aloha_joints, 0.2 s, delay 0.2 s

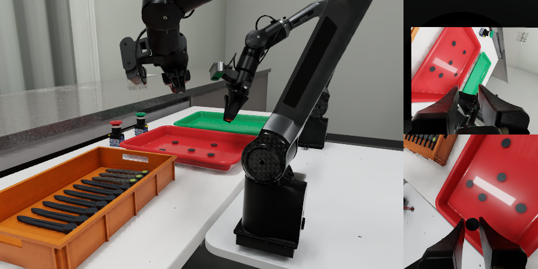R joints 35 76 -40 37 38 -18, 188 -64 111, 13 53 -84, 54 -75 -39, 20. L joints -3 72 -46 -57 55 -17, 254 119 220, 32 -70 -64, 46 -47 75, 31. Camera -89 745 293, 39 -88 -27, -91 -41 0
[-0.051, 1.252, -0.802, -0.991, 0.956, -0.291, 0.31, 0.611, 1.330, -0.696, 0.643, 0.668, -0.316, 0.20]

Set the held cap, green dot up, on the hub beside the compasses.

[-0.137, 1.264, -0.810, -1.169, 1.083, -0.542, 0.33, 0.435, 1.144, -0.684, 1.045, 0.844, -0.535, 0.15]
